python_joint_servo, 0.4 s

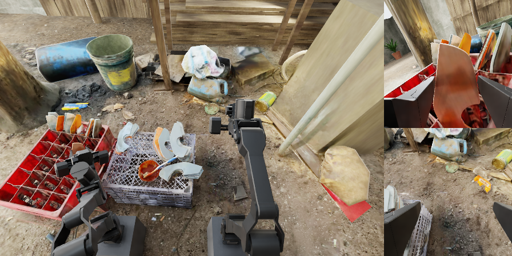R joints 0 70 74 -43 -1 1, 356 -226 282, 77 2 -64, 0 -100 -2, 86. L joints 25 63 8 53 -12 20, 280 402 172, 79 61 -4, 55 -75 -35, 47. Camera -127 -62 856, 62 -1 -78, 0 -100 2
right.servo_j([-0.002, 1.227, 1.284, -0.754, -0.019, 0.014])
right.gripper.move(0.086)
left.servo_j([0.439, 1.108, 0.141, 0.920, -0.211, 0.352])
left.gripper.move(0.047)

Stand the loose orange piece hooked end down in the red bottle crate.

left.servo_j([0.448, 1.168, 0.120, 1.001, -0.200, 0.355])
left.gripper.move(0.002)
